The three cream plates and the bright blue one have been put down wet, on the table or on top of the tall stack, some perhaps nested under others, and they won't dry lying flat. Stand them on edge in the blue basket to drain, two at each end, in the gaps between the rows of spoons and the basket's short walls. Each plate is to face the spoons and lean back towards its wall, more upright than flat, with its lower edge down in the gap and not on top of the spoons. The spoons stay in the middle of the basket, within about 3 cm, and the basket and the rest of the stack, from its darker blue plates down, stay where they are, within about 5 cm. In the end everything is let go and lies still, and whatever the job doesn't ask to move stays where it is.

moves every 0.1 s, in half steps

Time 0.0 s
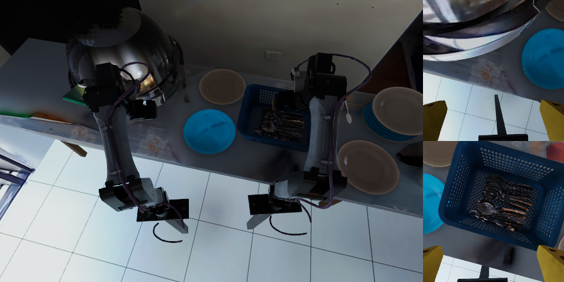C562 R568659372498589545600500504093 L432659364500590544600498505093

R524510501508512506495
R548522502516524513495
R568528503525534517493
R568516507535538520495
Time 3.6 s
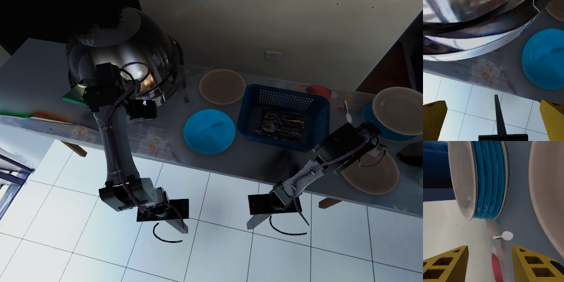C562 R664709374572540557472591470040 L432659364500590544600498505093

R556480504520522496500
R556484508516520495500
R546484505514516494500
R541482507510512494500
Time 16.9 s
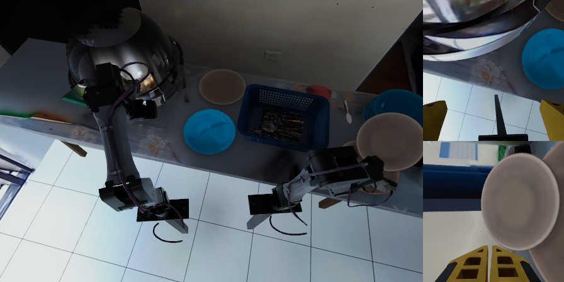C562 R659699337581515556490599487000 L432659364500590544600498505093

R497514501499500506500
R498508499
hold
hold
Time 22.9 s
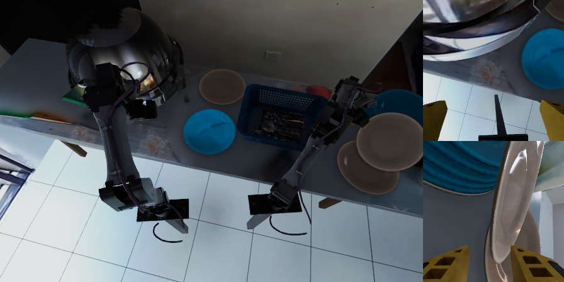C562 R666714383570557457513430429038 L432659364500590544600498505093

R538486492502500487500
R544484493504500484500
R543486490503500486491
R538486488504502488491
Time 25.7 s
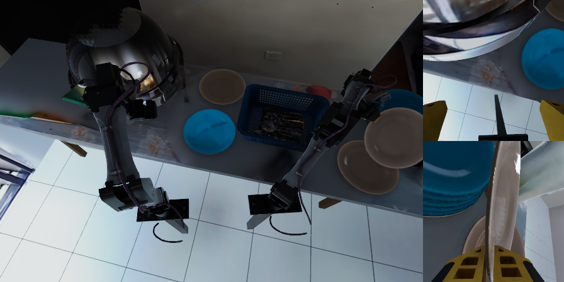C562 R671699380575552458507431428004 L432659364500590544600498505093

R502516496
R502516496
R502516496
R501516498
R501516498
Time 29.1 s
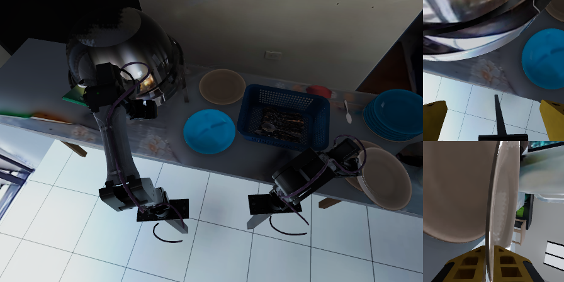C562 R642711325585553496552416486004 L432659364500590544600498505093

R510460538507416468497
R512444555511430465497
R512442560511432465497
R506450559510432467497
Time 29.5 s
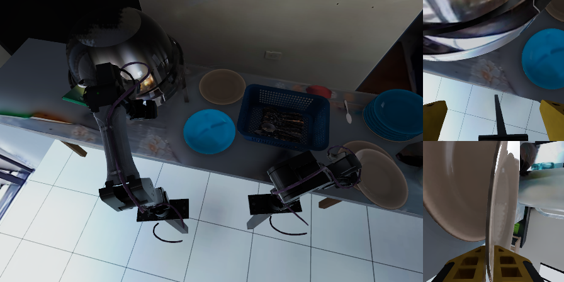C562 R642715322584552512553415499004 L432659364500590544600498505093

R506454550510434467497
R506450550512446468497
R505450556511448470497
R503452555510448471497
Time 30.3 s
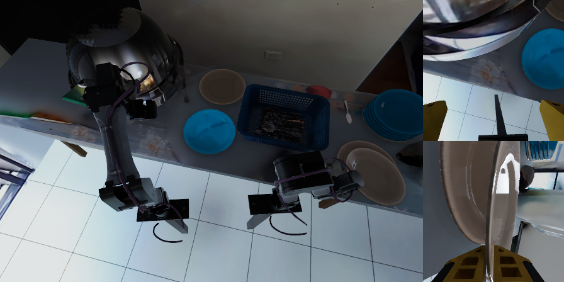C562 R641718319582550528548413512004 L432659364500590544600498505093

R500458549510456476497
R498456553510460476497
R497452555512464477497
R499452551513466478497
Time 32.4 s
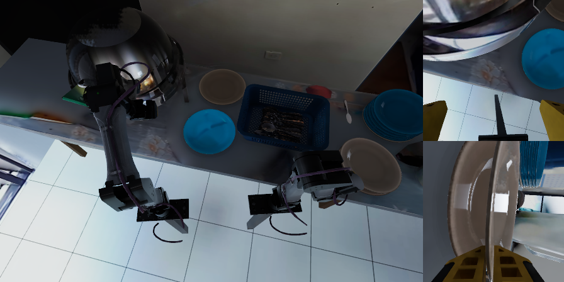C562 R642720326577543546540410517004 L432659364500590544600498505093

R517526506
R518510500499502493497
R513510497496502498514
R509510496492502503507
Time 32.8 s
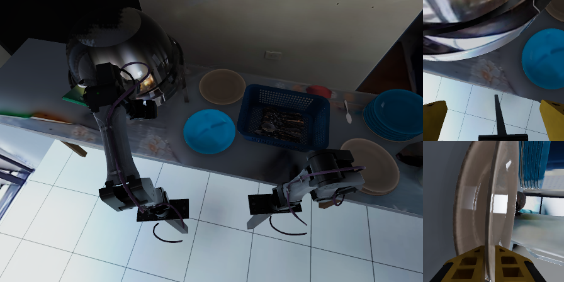C562 R643722327578541547538409517009 L432659364500590544600498505093

R506508496489500508520
R501512494485500517513
R490514488484500519517
R475526483486502524509
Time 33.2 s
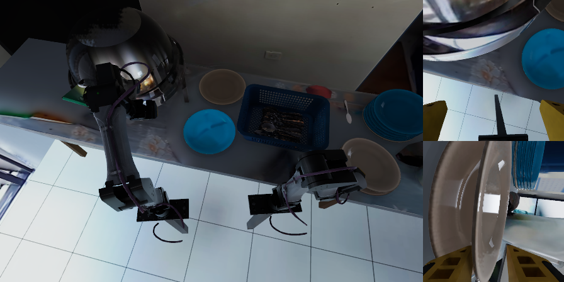C562 R645717327579540547534408521031 L432659364500590544600498505093

R465542476487500527511
R463548472487498529506
R464548473490498529500
R467548477494494526500
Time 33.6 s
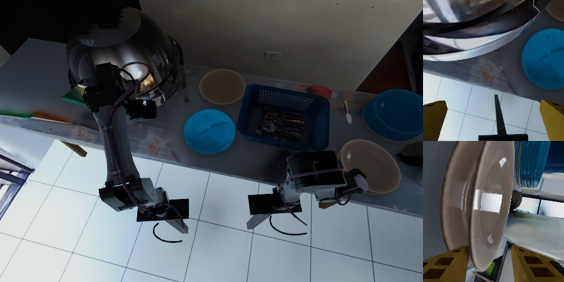C562 R643717324578544545536410525039 L432659364500590544600498505093

R470546480495490524500
R474544480495488522500
R472542484497486523500
R475538487497486523500
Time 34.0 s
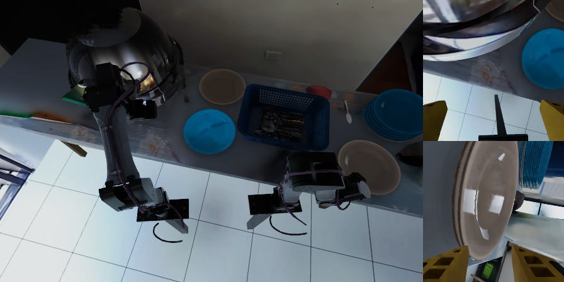C562 R642717321576545548535411528039 L432659364500590544600498505093

R476538495531510545500
R476538499564534568500
R477538502595556588500
R478538500610568598500
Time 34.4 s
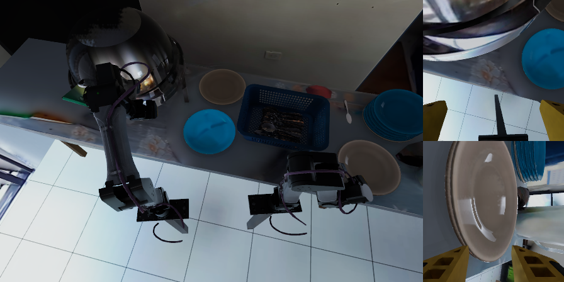C562 R642717321573545551553415499039 L432659364500590544600498505093

R479536498616576603500
R481536497620578605500
R481536497620580608500
R481536497622582609500
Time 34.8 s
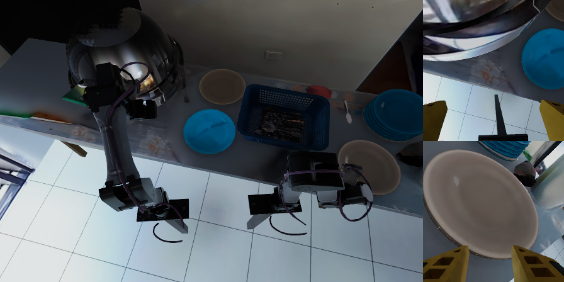C562 R641718321573545551568457440039 L432659364500590544600498505093

R482536495622582609500
R482536495622582609500
R482534495620582608500
R484534496621582606500
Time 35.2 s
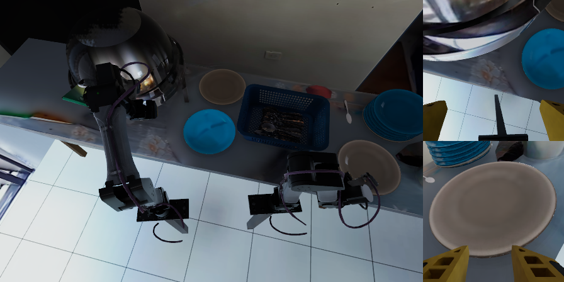C562 R641718321573546551544526414039 L432659364500590544600498505093

R484534496621582606500
R484532496621584606500
R485532495621582606500
R485534495621582606500
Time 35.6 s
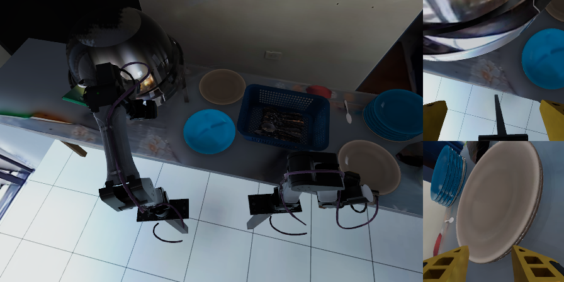C562 R641718321573546551494579439039 L432659364500590544600498505093

R485534495588560583500
R485534495554540561500
R485534495529522541500
R485534495515514532500
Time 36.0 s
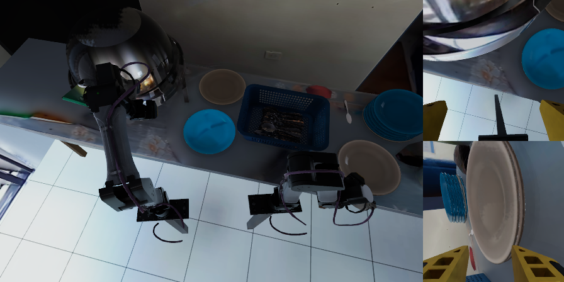C562 R641717321573546551468589467039 L432659364500590544600498505093

R485534495507508526500
R485534495504506524500
R487532495501504521500
R487530495500504518500
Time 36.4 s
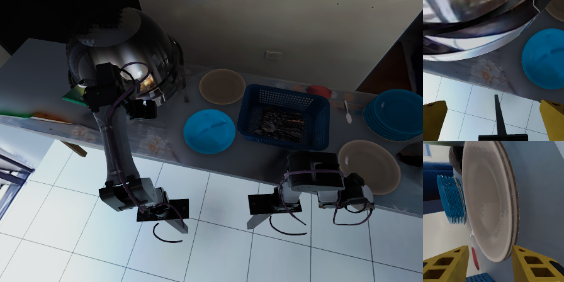C562 R640719321571548551462588470039 L432659364500590544600498505093

R489526495499502515500
R491522496499502511500
R496516496499502506500
R496510498
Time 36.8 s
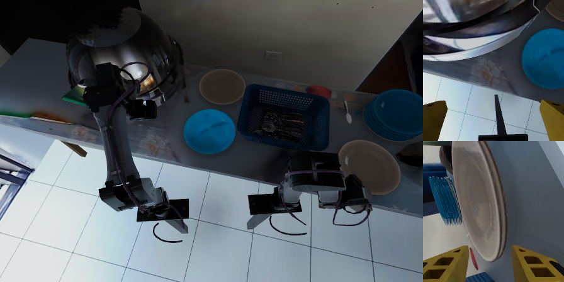C562 R639721321569552551457586471039 L432659364500590544600498505093

hold
hold
hold
hold
R504518506
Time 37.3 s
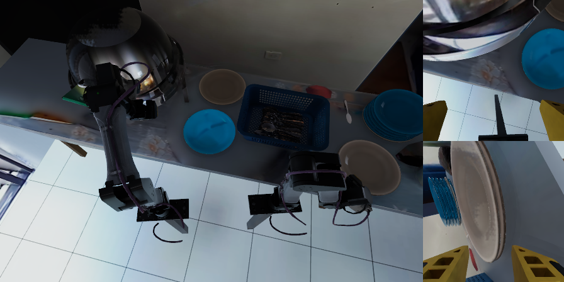C562 R639722321569552550457585471039 L432659364500590544600498505093

R507534513502500496500
R514532516503500495500
R519514521504500488500
R500500500500500500500
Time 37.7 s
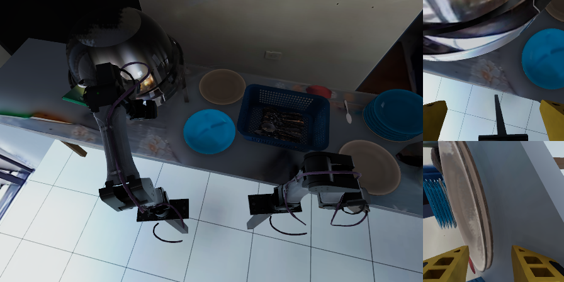C562 R641727321569552551456585471039 L432659364500590544600498505093

R500500500
R488500496499500506500
R489500499499500506500
R492500498
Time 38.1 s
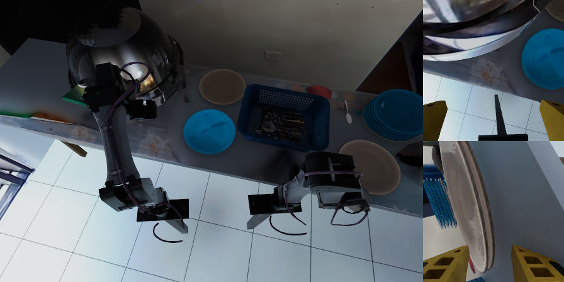C562 R641727322568552551456585471039 L432659364500590544600498505093

R495500497
R496500498
R500498504500500500500
R504494509499498497500
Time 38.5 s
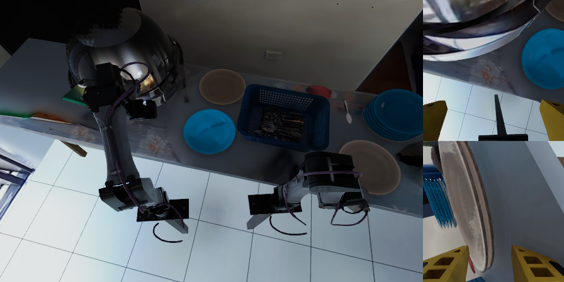C562 R640727322568553551455585471039 L432659364500590544600498505093

R512494515500498496500
R521494520503500495500
R529494526504500493500
R537494525504500493500
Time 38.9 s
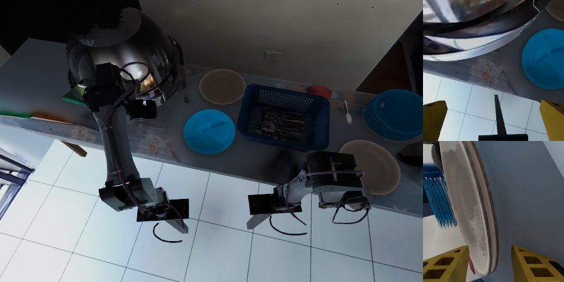C562 R642727324568552551457585471039 L432659364500590544600498505093

R537490525509500487500
R534488522513502482500
R531484522516502477500
R529484523519500476500
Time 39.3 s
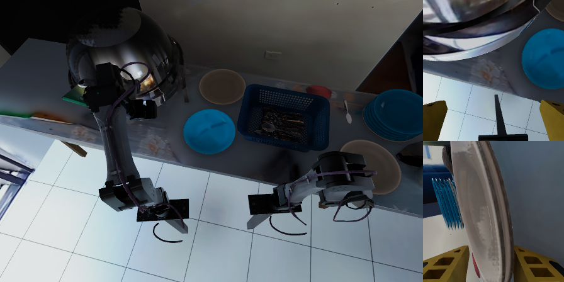C562 R647726326573544552463590475039 L432659364500590544600498505093

R519484521513500482483
R511486519510498489483
R505482516506498492476
R508476515505498489485
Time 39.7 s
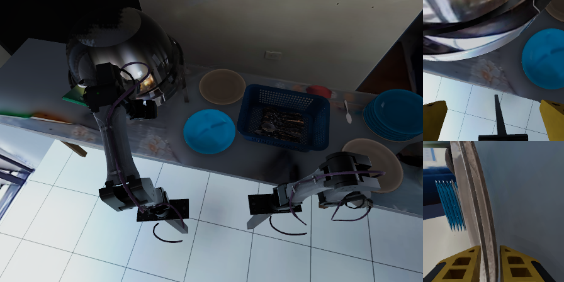C562 R649727327574542553464591478013 L432659364500590544600498505093

R509472513506498487486
R507474513505498489490
R505464512504498491491
R502456510504498493491
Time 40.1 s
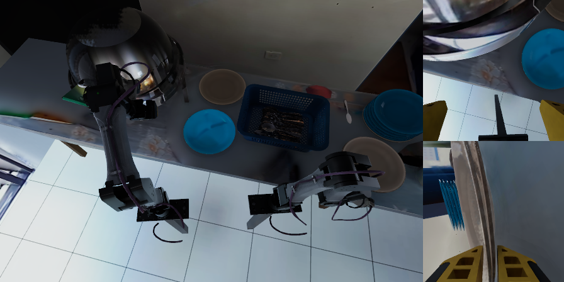C562 R649725327574541553466591478010 L432659364500590544600498505093

R497436505505498494491
R495420502505498494491
R498432504504498491492
R504444506505496487492
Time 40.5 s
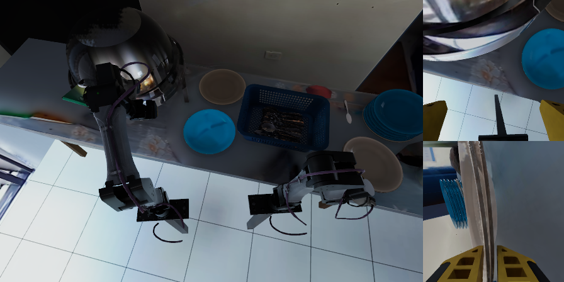C562 R646720327573544552461589478009 L432659364500590544600498505093

R512454508506496483492
R516456508505496482492
R516454508505496482492
R516454508505496482492
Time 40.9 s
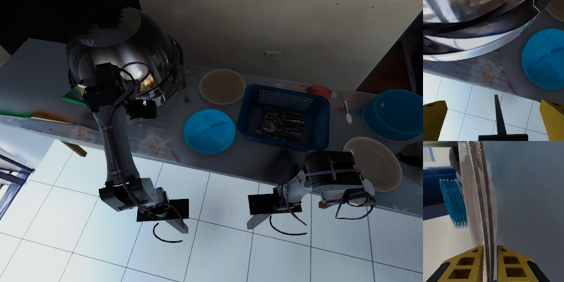C562 R646720327572545552461589478009 L432659364500590544600498505093

R516456508505496482492
R516458508505496482492
R516458508505496482492
R516460508503496481492
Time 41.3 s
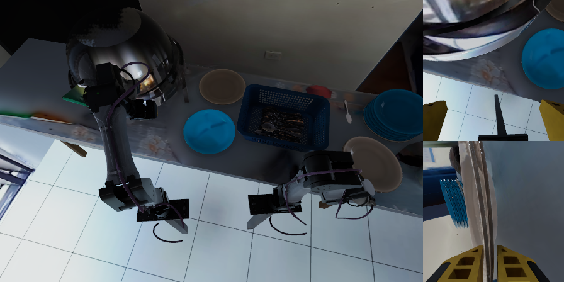C562 R646719327573544553461590479009 L432659364500590544600498505093

R516462508503496481492
R515468505502496483492
R513474505502498487492
R510482503500498491492
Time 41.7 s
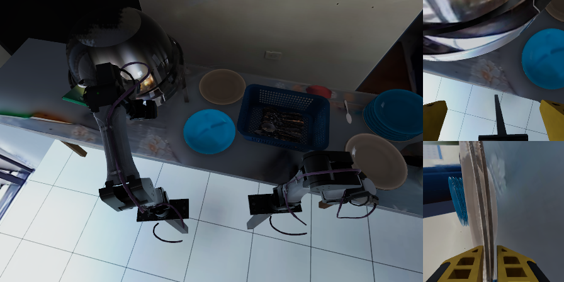C562 R648716328574539555466592480009 L432659364500590544600498505093

R506490501
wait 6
R498504499
R498504499
R498504499
R498504499
R485466508488490505492
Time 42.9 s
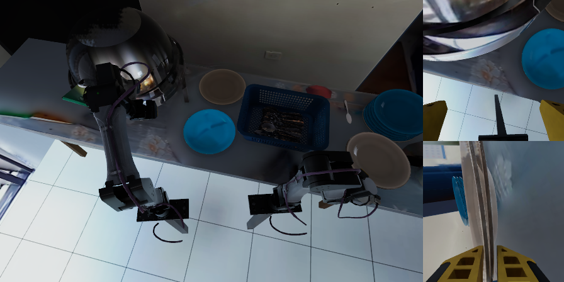C562 R648714328574538555468592479009 L432659364500590544600498505093

R473430518477480511492
R461398525468472515492
R453398532464466522492
R434434534461466538492
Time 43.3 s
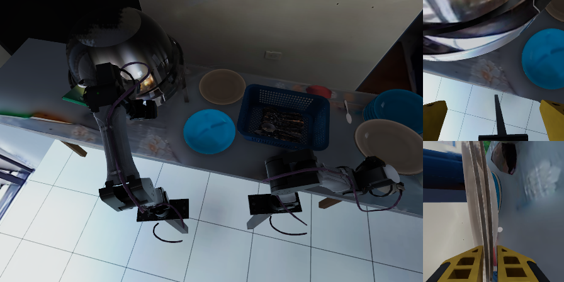C562 R648687331572538558481591464009 L432659364500590544600498505093

R419474531457466554492
R410488527453468562492
R411478520451470558492
R418468517451470549492
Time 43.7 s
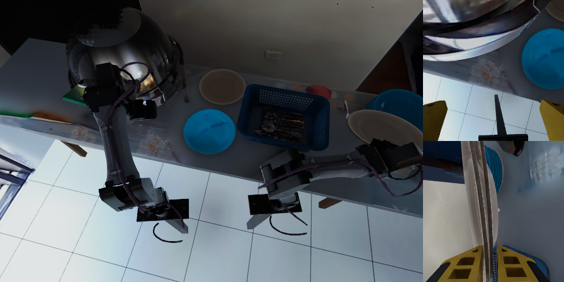C562 R641670338557557559479580443009 L432659364500590544600498505093

R426470514452468545492
R432490511452468541492
R436504508454468537492
R444520505457466528492
